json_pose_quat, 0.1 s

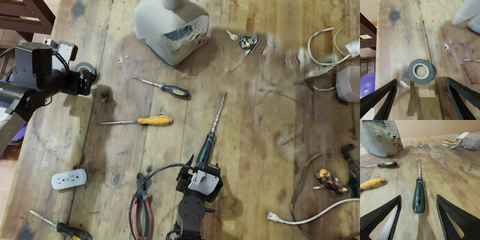R 415 -251 71, 87 -20 -45, -23 -97 0, 68. L 633 151 73, 59 -7 -81, -12 -99 0, 97. Camera 385 -163 744, 21 -1 -98, 11 -99 4
{"right": {"position": [0.415, -0.251, 0.071], "rotation": [0.060, 0.845, -0.098, 0.522], "gripper": 0.068}, "left": {"position": [0.633, 0.151, 0.073], "rotation": [0.018, 0.949, -0.058, 0.310], "gripper": 0.097}}

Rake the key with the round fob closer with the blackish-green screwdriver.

{"left": {"position": [0.634, 0.153, 0.072], "rotation": [0.020, 0.949, -0.058, 0.310]}}
